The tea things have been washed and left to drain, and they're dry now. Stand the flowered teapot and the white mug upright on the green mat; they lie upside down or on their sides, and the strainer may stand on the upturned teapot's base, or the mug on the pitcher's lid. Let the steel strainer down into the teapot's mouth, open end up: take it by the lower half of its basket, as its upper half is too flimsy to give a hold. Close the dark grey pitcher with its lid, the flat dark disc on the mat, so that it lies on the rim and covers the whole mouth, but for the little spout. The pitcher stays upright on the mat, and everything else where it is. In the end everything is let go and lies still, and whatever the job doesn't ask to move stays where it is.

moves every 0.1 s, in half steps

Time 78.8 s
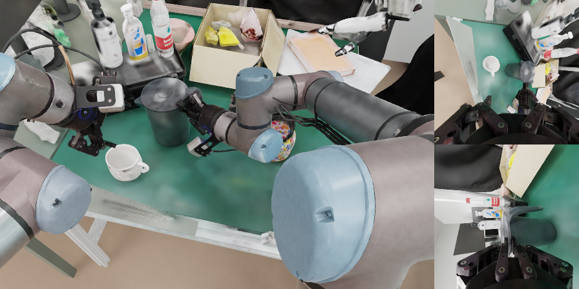C555 R478663404434533567523594476012 L452635363534585541535448578087

R519440461501500498532
R512434461501500498532
R504432461500500500540
R498432465500500500540
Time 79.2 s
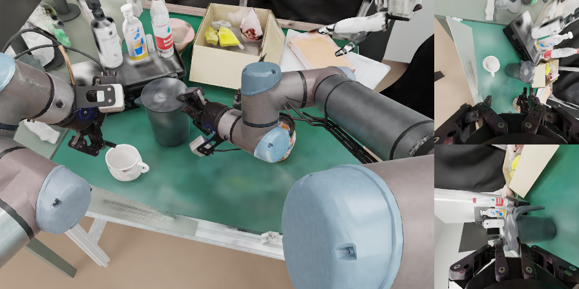C555 R480655400434533567523594477038 L452635363534585541535448578087

R494432464500500500540
R491432464500500500540
R493446474500500500534
R494464482500500500527
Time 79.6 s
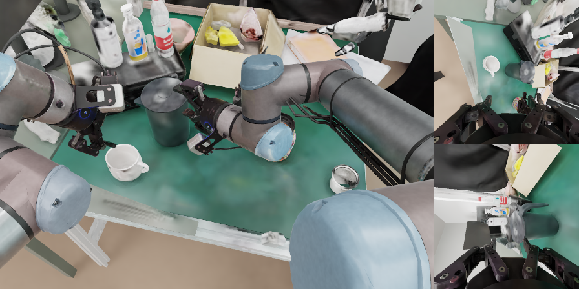C555 R479648396434533567523594476075 L452635363534585541535448578087

R498478490500500500518
R499488494502500501507
R500494497
R500496497
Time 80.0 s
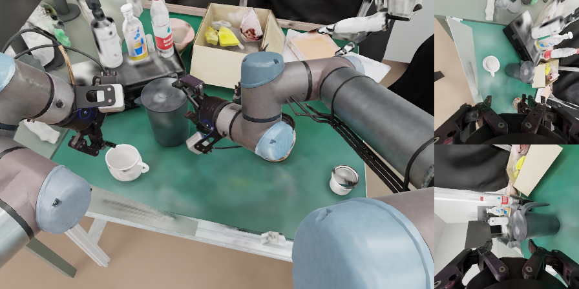C555 R479646395434533567523594477087 L452635363534585541535448578087

hold
hold
hold
hold
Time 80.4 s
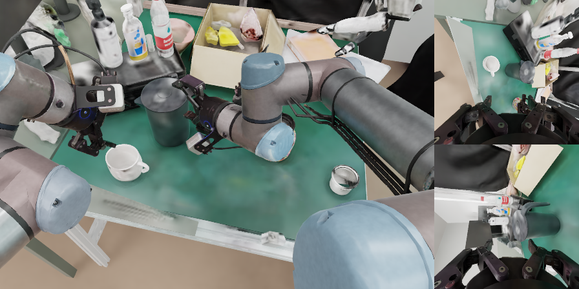C555 R479646395433532567523595477087 L452635363534585541535448578087

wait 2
R497498503501498498500
R493488505508494499500
R485476508518486500500
R477458515531476500500
R470442517546468502500
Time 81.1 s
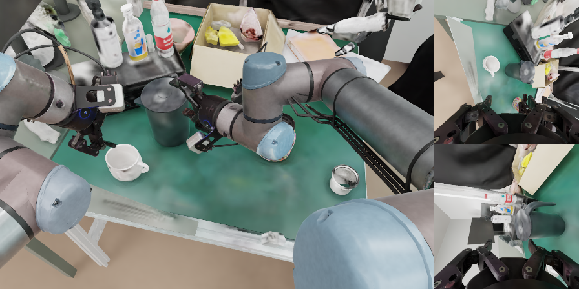C555 R477643395430528566524596485087 L452635363534585541535448578087

R466428513560458500500
R465416507575450497500
R470412496589444493500
R477414481600438489500
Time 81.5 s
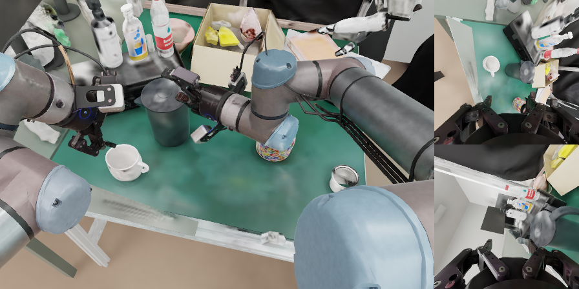C555 R472633396418510556524595518087 L452635363534585541535448578087

R487424466612436484500
R498442452620432478500
R514464439627432473500
R531492432632432469500
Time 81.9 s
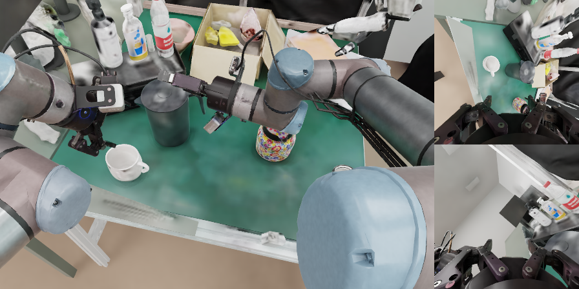C555 R471625391405495531519573566087 L452635363534585541535448578087

R548520430634434464500
R563550433634434461500
R578580440631438455500
R594600453628440453500
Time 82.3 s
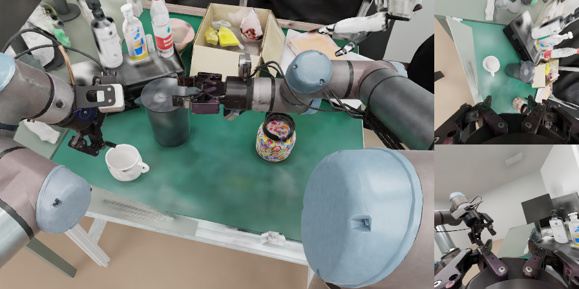C555 R478629382400501502503523597087 L452635363534585541535448578087

R605614468621442452500
R613624483611448452500
R616624495599452453500
R614616507585458457500
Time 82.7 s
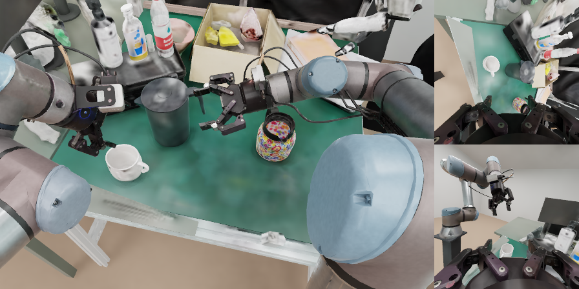C555 R490643379404524486480477595087 L452635363534585541535448578087

R605602515572464461500
R590582517557472466500
R568560515539480475500
R545538511524488484500
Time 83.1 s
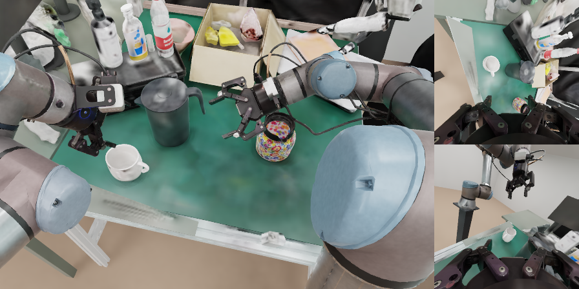C555 R501653380411542482464458583087 L452635363534585541535448578087

R528522507513494490500
R515512504507496495500
R507506504
R505504504
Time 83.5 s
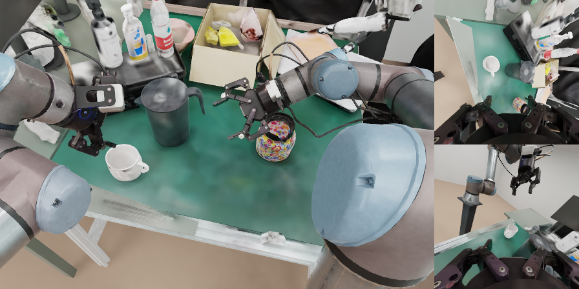C555 R503655381413545482460456581087 L452635363534585541535448578087

R503502503
R502500504
hold
hold
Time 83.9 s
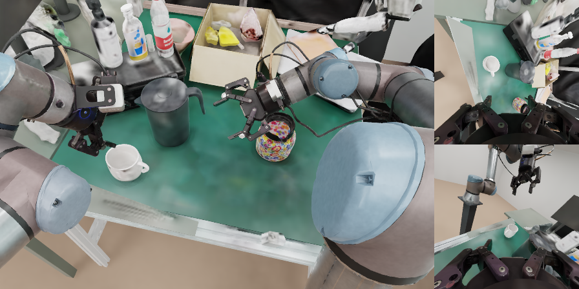C555 R504655381413546482460456580087 L452635363534585541535448578087

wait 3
R507506498503500497500
R528520492508496491500
R561542486517492480500
R603568476528486466500
R646590471537480453500
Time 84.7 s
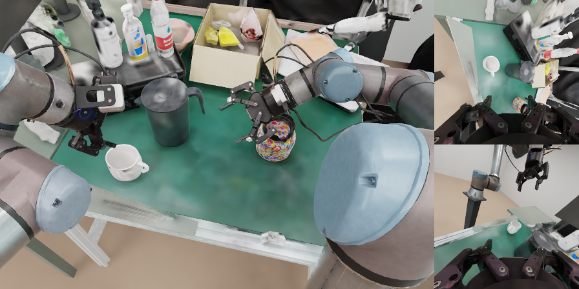C555 R510660380417553482454454576087 L452635363534585541535448578087

R690610468544476438500
R730620468546474426500
R687594476536480439500
R711590475533482432500
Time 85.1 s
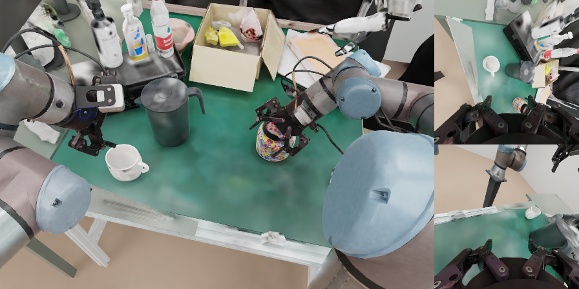C555 R533673376436575486436456563087 L452635363534585541535448578087

R730582473531482425500
R761576468531482416500
R712556473524486434500
R719544469521490431500
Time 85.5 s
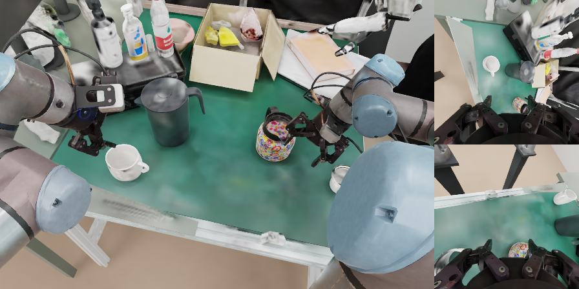C555 R561682373463592493420472553087 L452635363534585541535448578087

R714530465517492433500
R711518459514494433500
R691508458510496438500
R649502465507498451500
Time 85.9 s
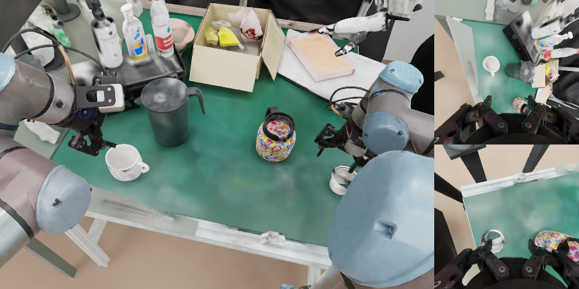C555 R586685369489599498414491549087 L452635363534585541535448578087

R599498475504498467500
R557498485503500481500
R530498492501500490500
R514498496
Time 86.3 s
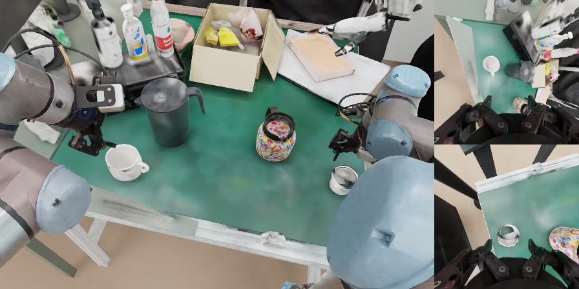C555 R595685367499600500413499549087 L452635363534585541535448578087

R507500498
hold
hold
hold
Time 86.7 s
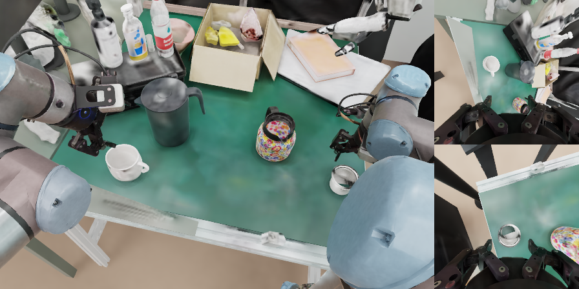C555 R596685367500600499413500549087 L452635363534585541535448578087

hold
hold
R498508499500500500478
R500516500500500500478
R500524500500500500460
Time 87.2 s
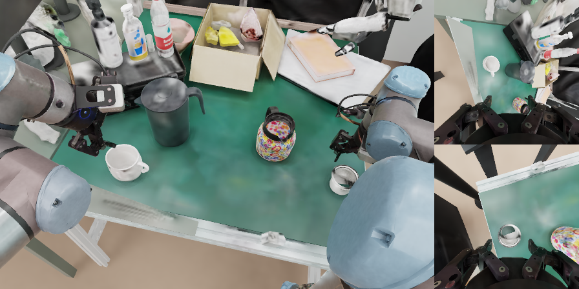C555 R596686367500600500413500549082 L452635363534585541535448578087

R500530500500500500460
R500534500500500500460
R500536500500500500460
R500540500500500500460
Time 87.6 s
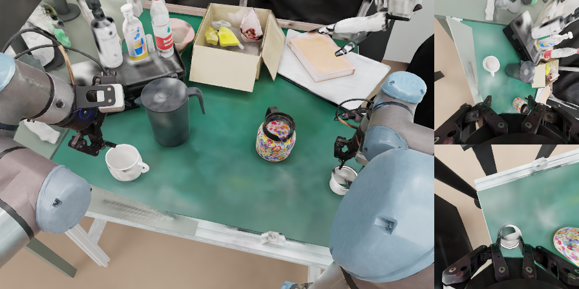C555 R596689367500600500413500549043 L452635363534585541535448578087

R500544500500500500460
R500536500500500500467
R500538500500500500478
R500540500500500500488
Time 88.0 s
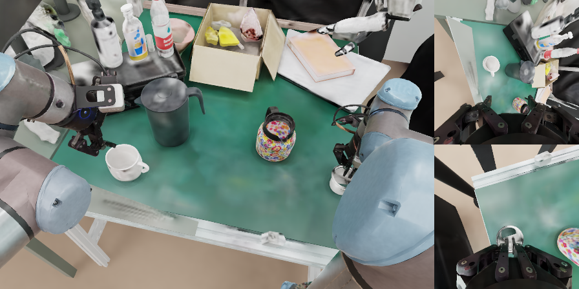C555 R596694367500600500413500549008 L452635363534585541535448578087

R500538500
R500542500
R500544500
R500540500
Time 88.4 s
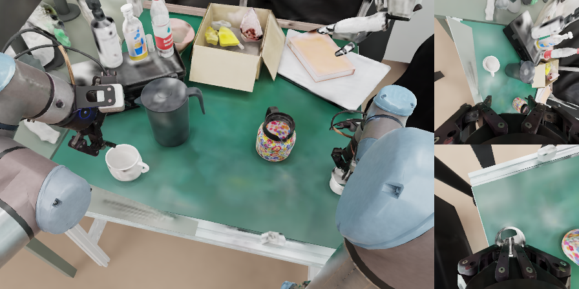C555 R596698367501600500413500549006 L452635363534585541535448578087

R500544500
R500544500
R500540500
R500536500
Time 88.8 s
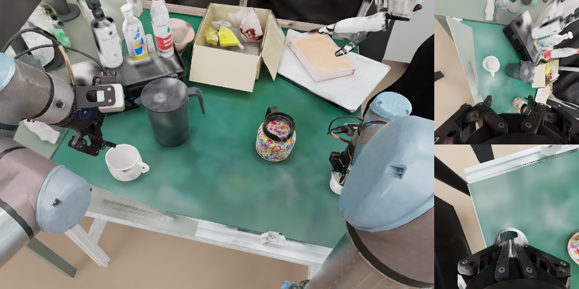C555 R596703367501600500413500549006 L452635363534585541535448578087

R500532500
R500526500
R500520500
R500514500499500502522
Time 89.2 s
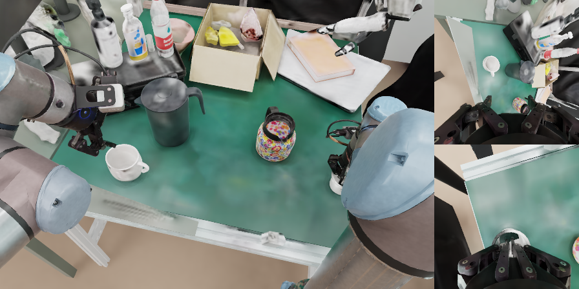C555 R596706367501600500413500549006 L452635363534585541535448578087

R500508500499500502522
R500506500499500502522
R500504500500500500522
R500502500500500500511
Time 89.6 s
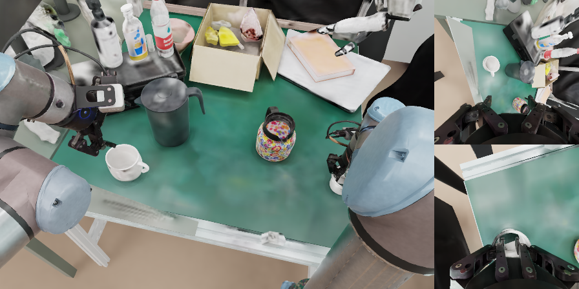C555 R596707367500600500413500549028 L452635363534585541535448578087

hold
hold
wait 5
R498500499500500500524
R500500500500500500524
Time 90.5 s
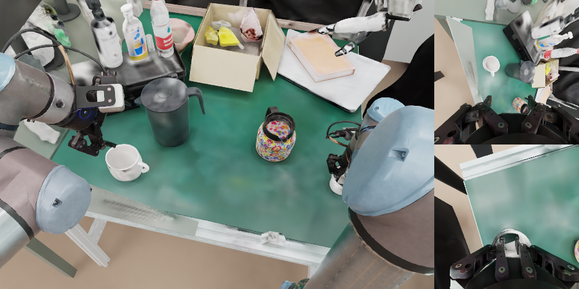C555 R596707367500600500413500549028 L452635363534585541535448578087

R500500500500500500524
R500500500500500500524
R500500500500500500518
R500500500500500500518
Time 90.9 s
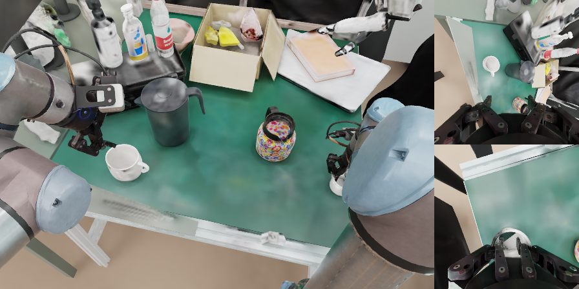C555 R596707367500600500413500549034 L452635363534585541535448578087

R500500500500500500518
R500500500500500500518
R500500500500500500518
R500500500500500500518
R500500500500500500518
R499472502500500500518
R497444503500500500518
R485412511500500500518
R472388521500500500518
R455374533500500500518
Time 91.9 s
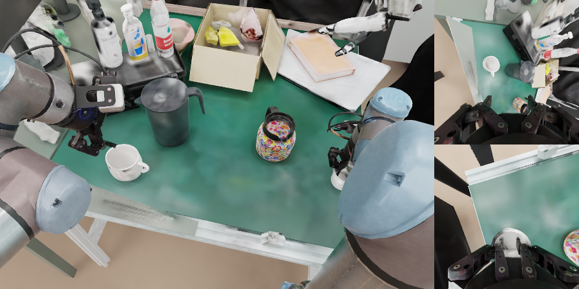C555 R594699368500600500413500549034 L452635363534585541535448578087

R443364541500500500518
R433360549500500500518
R428356552500500500518
R425356552500500500518
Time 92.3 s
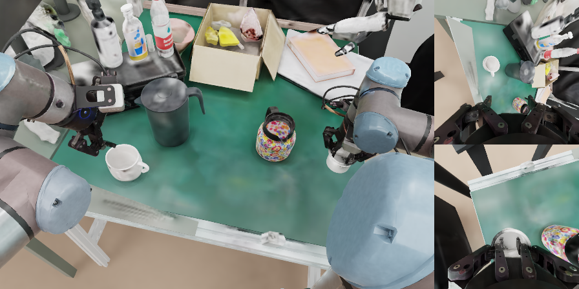C555 R587682373500600500413500549034 L452635363534585541535448578087

R424354554500500500518
R441388539500500500518
R460424526502500501518
R477456515502500501518
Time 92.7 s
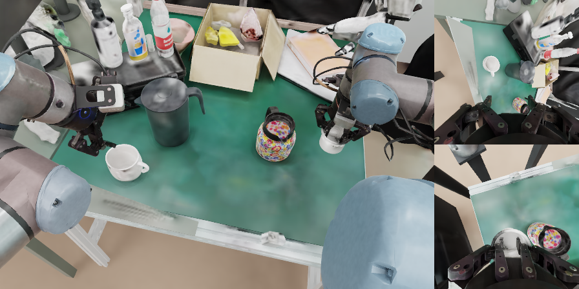C555 R580669378500600500413500549034 L452635363534585541535448578087

R488476508502500501518
R493488505500500500518
R497494503500500500518
R499496502500500500518
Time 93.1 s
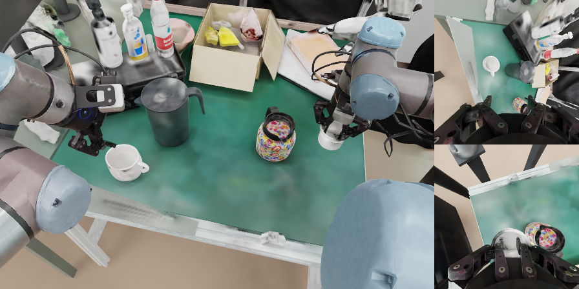C555 R579666379500600500413500549034 L452635363534585541535448578087

R500498500500500500518
R500500500500500500518
R500502500500500500518
R500502500500500500518
R470500530500494500518
R396496590500480500518
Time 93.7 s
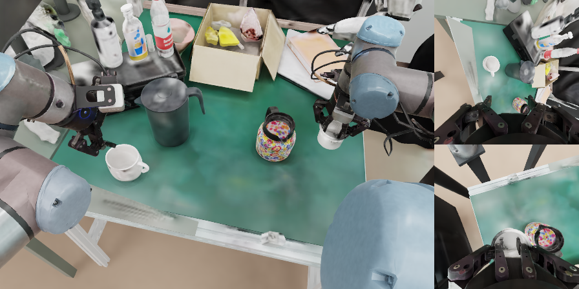C555 R577666380500600500413500549034 L452635363534585541535448578087

R312500645500466500518
R324500630500468500518
R319506617500470500518
R372506576500480500518
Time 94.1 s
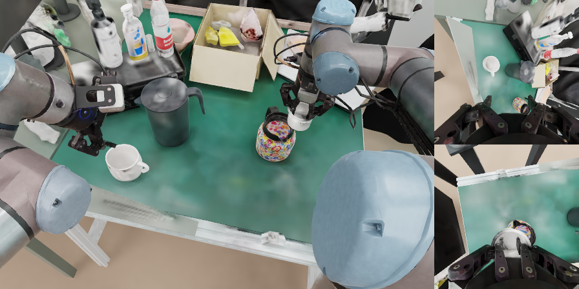C555 R558666396500600500407500537034 L452635363534585541535448578087

R416506547500488500518
R453506526500492500518
R477504512500496500518
R489504507500498500518
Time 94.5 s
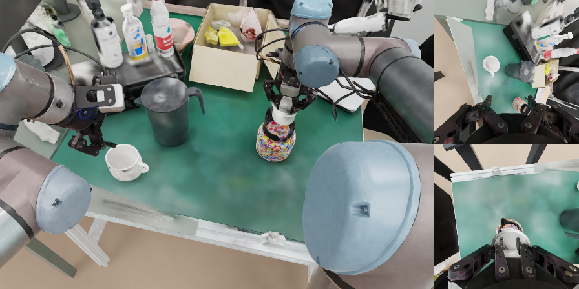C555 R550666400500600500406500533034 L452635363534585541535448578087

R496502502500500500518
R499502502500500500518
R500502500500500500518
R500500500500500500518
R501500498500500500518
R502512501500500500518
R502524501500500500518
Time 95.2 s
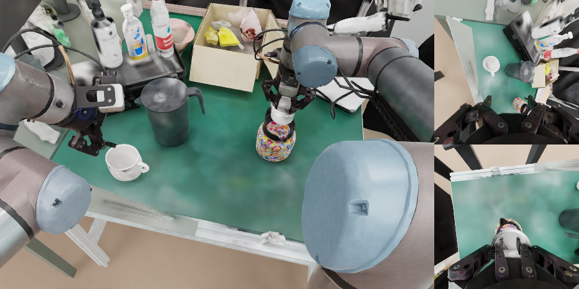C555 R549667400500600500406500533034 L452635363534585541535448578087

R502528501500500500518
R502536501498500499518
R502540501498500499518
R500538500498500499518
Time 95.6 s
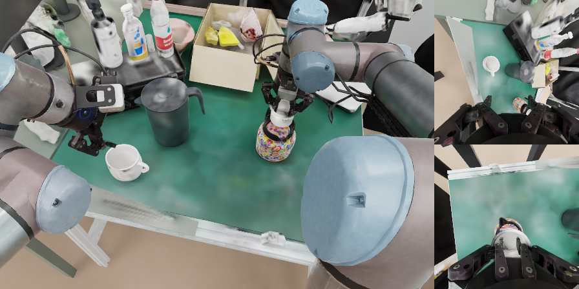C555 R549670401500600500406500533034 L452635363534585541535448578087

R500540500500500500518
R498542499500500500518
R500538497500500500518
R500540497500500500518
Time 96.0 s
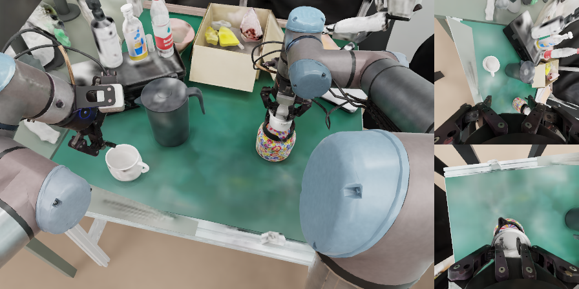C555 R549675401500600500406500533034 L452635363534585541535448578087

R500544497499500502518
R500538497499500502518
R501542498499500502518
R501544498500500500518
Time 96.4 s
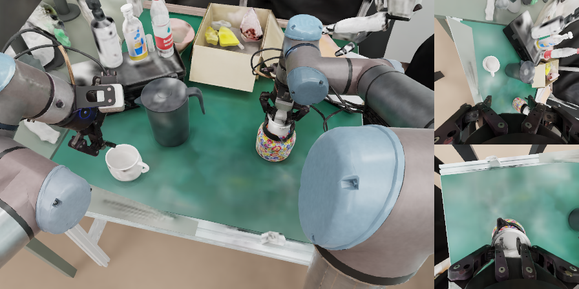C555 R549680401500600500406500533034 L452635363534585541535448578087

R501538498500500500518
R501540498500500500518
R501542498498500499518
R501536498498500499518
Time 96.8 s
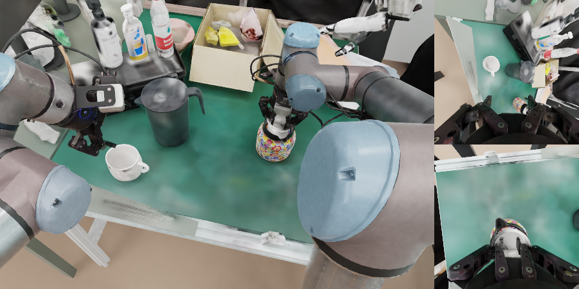C555 R549685401500600500406500533034 L452635363534585541535448578087

R501532498498500499518
R501528498500500500518
R500522497500500500518
R500518497500500500518
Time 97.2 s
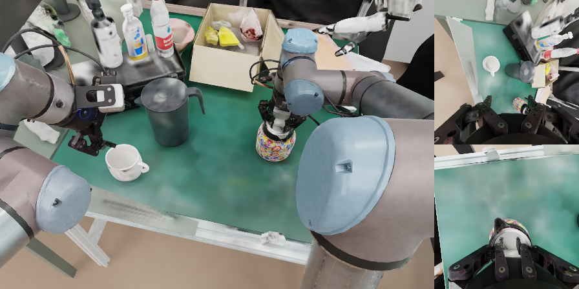C555 R549688401500600500406500533034 L452635363534585541535448578087

R500512497500500500487
R500508497500500500487
R501506498500500500487
R501504498
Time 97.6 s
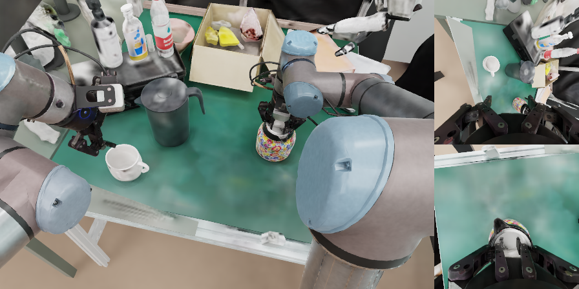C555 R549689401500600500406500533030 L452635363534585541535448578087

hold
hold
hold
hold
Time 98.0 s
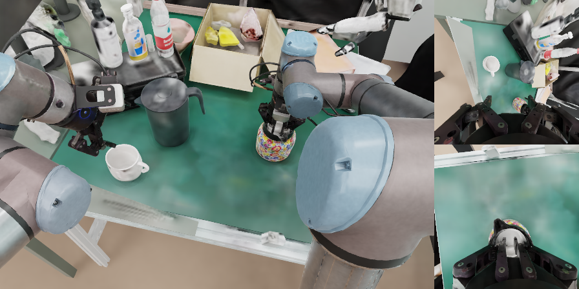C555 R549689401500600500406500533021 L452635363534585541535448578087

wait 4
R500460500
R498422499
R499392502500500500512
R499374502500500500512
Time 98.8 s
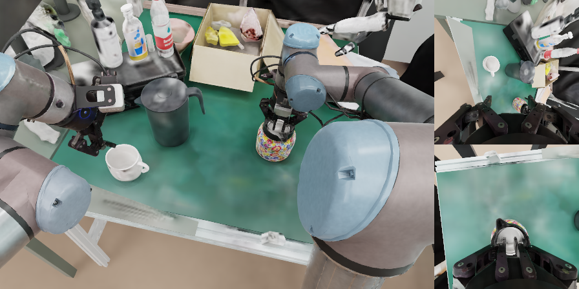C555 R549683401500600500406500533021 L452635363534585541535448578087

R499374502500500500530
R499376502500500500530
R498380499500500500540
R498382499500500500536
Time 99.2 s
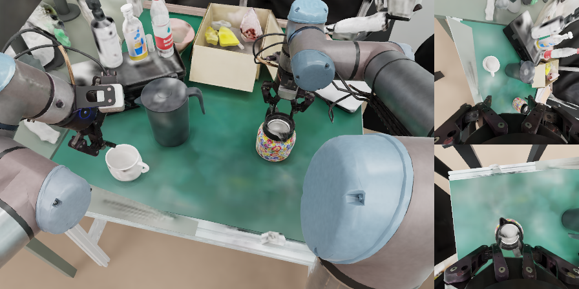C555 R549668401500600499406500533048 L452635363534585541535448578087

R498382499500500500540
R500384500502500501536
R500410500502500501525
R500438500502500501518
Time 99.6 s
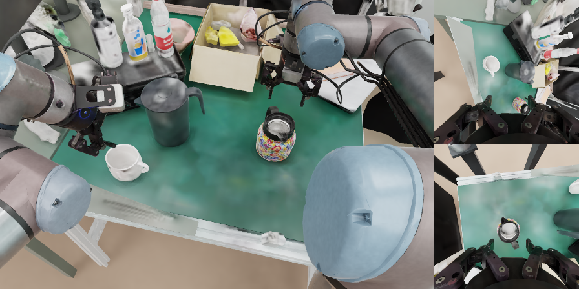C555 R549655401500600499406500533082 L452635363534585541535448578087

R500464500500500500508
R500480500
R499488502
R499494502
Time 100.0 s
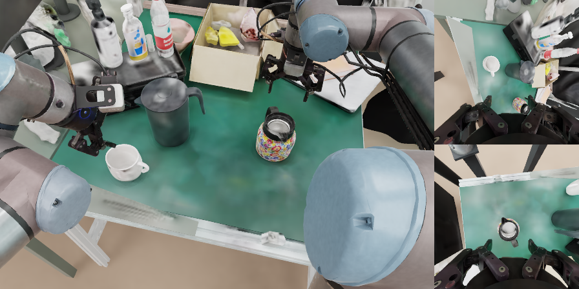C555 R549652401500600499406500533087 L452635363534585541535448578087

hold
hold
hold
hold
